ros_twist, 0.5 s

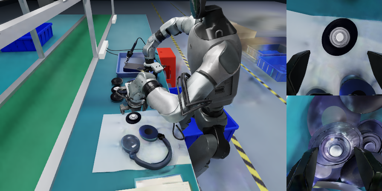R 164 -304 32, -12 15 -98, 83 56 -2, 49. L 256 10 66, 9 -41 -91, -97 -24 1, 80. Camera 227 576 555, -2 -81 -58, -100 1 1

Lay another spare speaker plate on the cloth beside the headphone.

right_twist: {linear: {x: 0.000, y: -0.002, z: 0.001}, angular: {x: 0.00, y: 0.00, z: 0.01}}
right_gripper: {position: 0.000}
left_twist: {linear: {x: -0.010, y: 0.029, z: 0.047}, angular: {x: -0.16, y: -0.03, z: -0.02}}
left_gripper: {position: 0.082}
